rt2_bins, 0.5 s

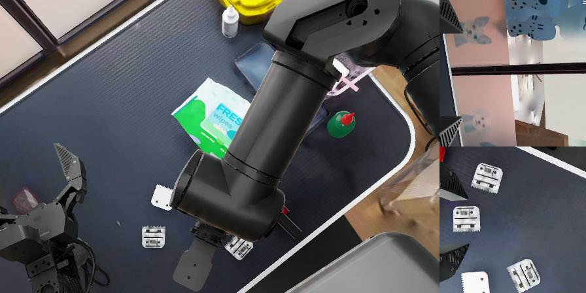R 234 24 37, 1 0 -100, 85 53 1, 63. L 484 241 184, 96 -12 -25, -13 -99 -2, 108. Camera 196 35 960, 15 -10 -98, -54 -84 0

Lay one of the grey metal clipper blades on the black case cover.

0 128 127 111 128 128 127 123 128 128 128 128 128 128 0
